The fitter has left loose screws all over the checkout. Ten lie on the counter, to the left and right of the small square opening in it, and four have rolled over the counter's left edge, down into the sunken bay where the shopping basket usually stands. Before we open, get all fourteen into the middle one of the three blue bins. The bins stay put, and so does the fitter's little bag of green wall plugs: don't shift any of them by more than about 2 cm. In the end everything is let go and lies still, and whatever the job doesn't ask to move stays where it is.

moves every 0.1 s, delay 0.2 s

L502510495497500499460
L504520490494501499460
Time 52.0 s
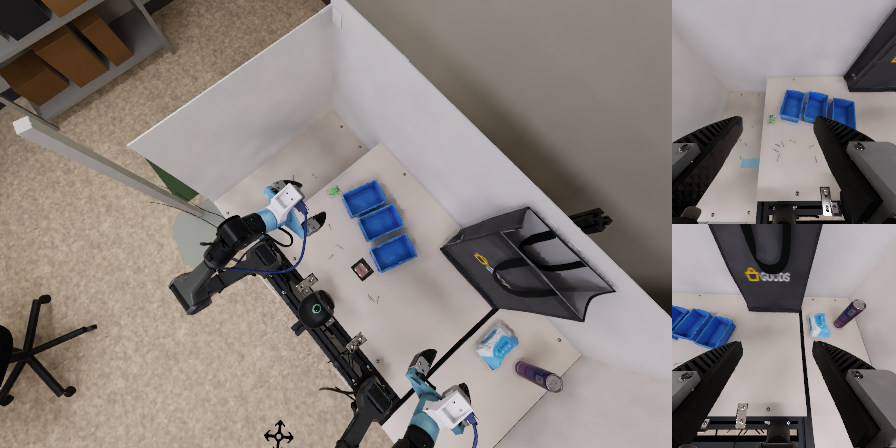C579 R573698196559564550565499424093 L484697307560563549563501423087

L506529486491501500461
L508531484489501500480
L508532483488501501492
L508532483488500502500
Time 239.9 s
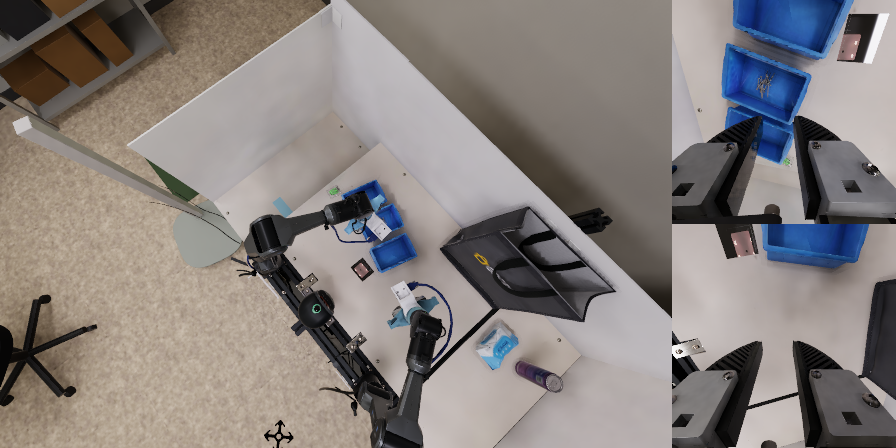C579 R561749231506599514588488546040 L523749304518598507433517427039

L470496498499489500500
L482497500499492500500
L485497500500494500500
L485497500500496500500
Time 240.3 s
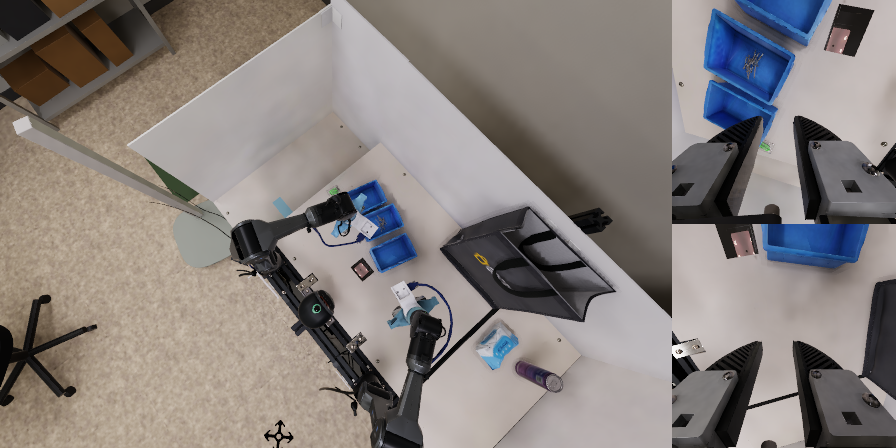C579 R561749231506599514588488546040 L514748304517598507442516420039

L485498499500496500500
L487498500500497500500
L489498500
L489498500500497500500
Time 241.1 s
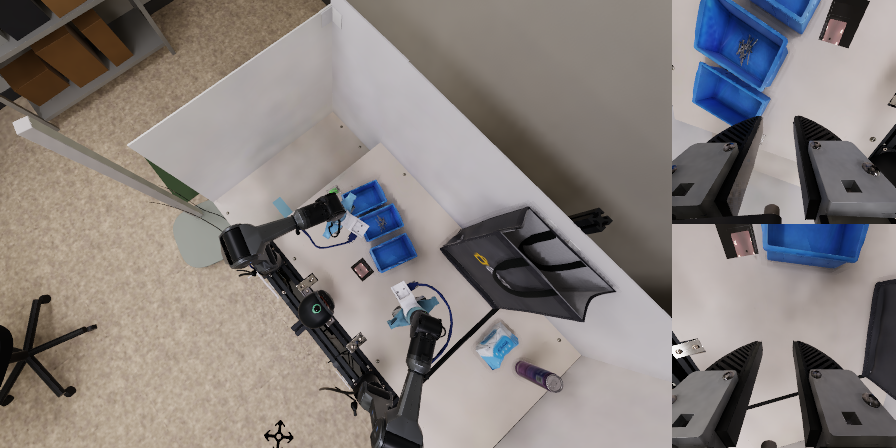C579 R561749231506599514588488546040 L507747303517598508445516418039

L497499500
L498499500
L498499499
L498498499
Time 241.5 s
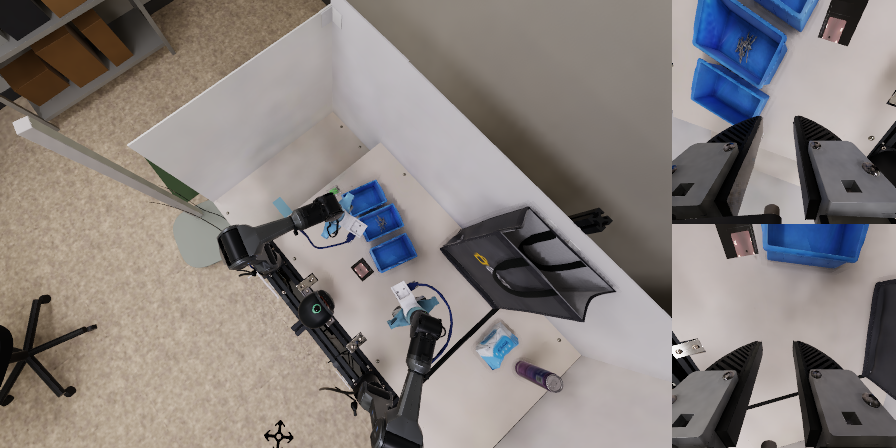C579 R561749231506599514588488546040 L506747303517598508446516418039

L498498499
L499498500
L499499500
L499498499
L499498499
L499498500
L498499500
L499498499
L499498499
L499498499
L499499499
L499498500
L499498500
L499499499
L499499499
L499499499
L499498500
L499498500
L499499499
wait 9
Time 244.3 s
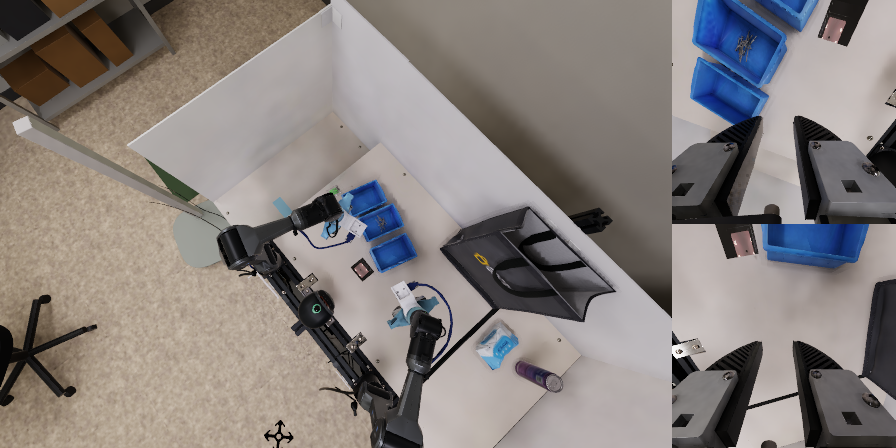C579 R561749231506599514588488546040 L506747303517598508446516417039

hold
hold
hold
hold
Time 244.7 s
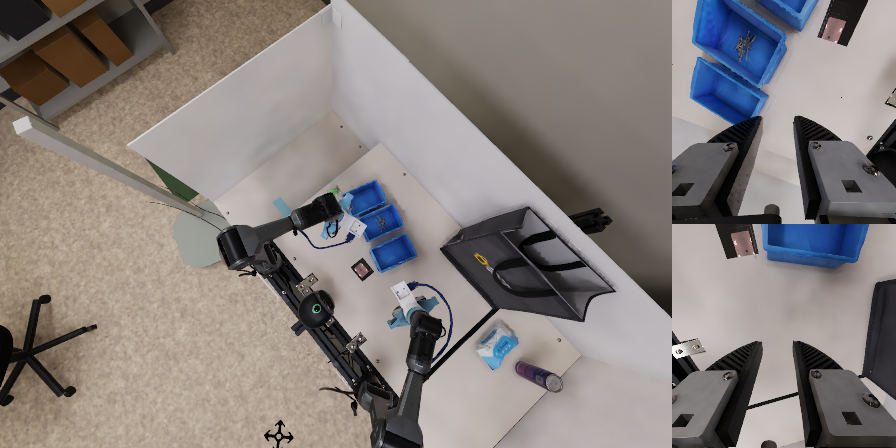C579 R561749231506599514588488546040 L506747303517598508446516417039

done
